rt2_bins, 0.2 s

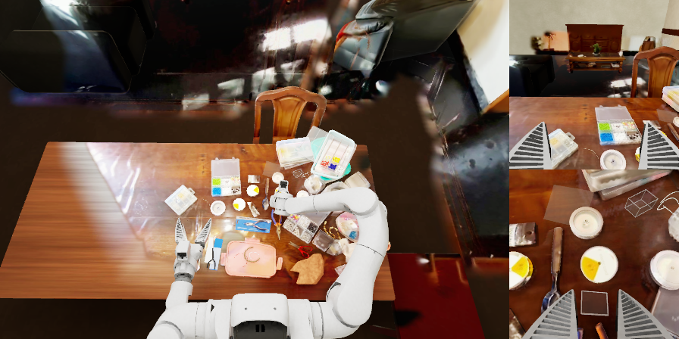R 514 -124 61, 37 -6 -93, -13 -99 1, 53. L 345 256 278, 94 -1 -35, -1 -100 1, 119. Camera 50 21 1415, 42 -1 -91, 0 -100 1

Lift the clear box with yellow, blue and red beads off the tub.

0 128 128 128 128 128 128 140 128 128 128 128 128 128 3
